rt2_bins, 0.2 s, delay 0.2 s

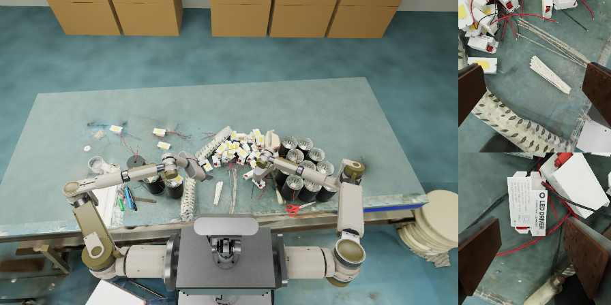R 524 -205 68, 0 -1 -100, 66 -75 1, 52. L 486 107 228, 23 -47 -85, -86 -51 4, 83. Camera -140 0 1424, 53 -1 -85, 0 -100 1

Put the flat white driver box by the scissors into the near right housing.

0 125 131 116 128 127 129 99 128 128 128 128 128 128 0
